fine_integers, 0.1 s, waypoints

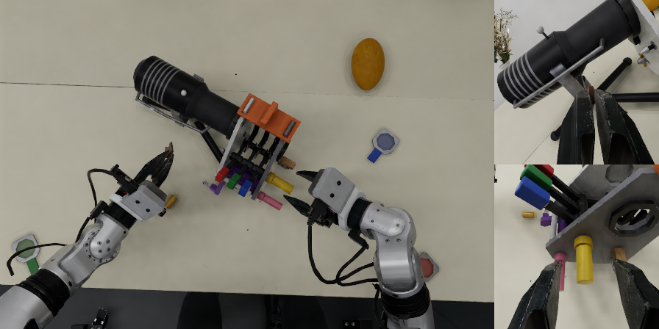R 289 -63 134, 43 76 -48, 87 -49 2, 38. L 332 151 138, 84 -52 -14, -50 -68 -54, 3. Camera 144 13 840, 25 1 -97, 3 -100 0
28943,-6307,13442,-20129,-11960,-12034,3757,33169,15101,13758,-19943,12585,-20497,300

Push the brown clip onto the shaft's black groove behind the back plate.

28985,-6295,13486,-20138,-11953,-12024,3746,32493,13264,14343,-20791,10297,-22613,0
